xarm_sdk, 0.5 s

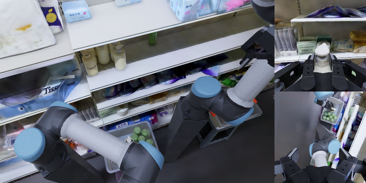R -196 -268 602, 10 -2 -99, 96 27 9, 85. L 34 -7 -337, 96 -8 -26, -8 -100 1, 28. Camera -327 66 939, 49 -17 -85, -34 -94 0
right.set_servo_cartesian([-195.6, -267.8, 601.8, 174.7, 2.8, 105.3])
right.set_gripper_position(850)
left.set_servo_cartesian([33.7, -6.8, -337.0, 178.6, -75.1, -3.4])
left.set_gripper_position(283)

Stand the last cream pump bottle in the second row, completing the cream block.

right.set_servo_cartesian([-195.6, -267.7, 602.0, 174.8, 2.8, 105.3])
left.set_servo_cartesian([38.3, -65.8, -218.2, 179.8, -74.5, -1.1])
left.set_gripper_position(0)
